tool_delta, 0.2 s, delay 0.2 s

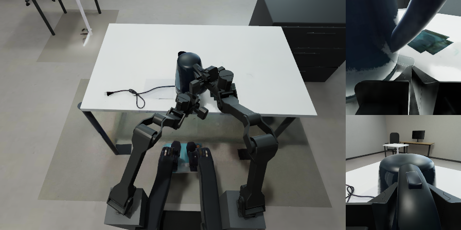R 117 698 680, -53 12 84, 85 -2 53, 32. L 134 876 643, 60 33 73, 77 0 -64, 0. Camera 900, 0 85 53, 100 1 0

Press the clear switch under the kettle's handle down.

R496501501500498501468 L503500495500502500500
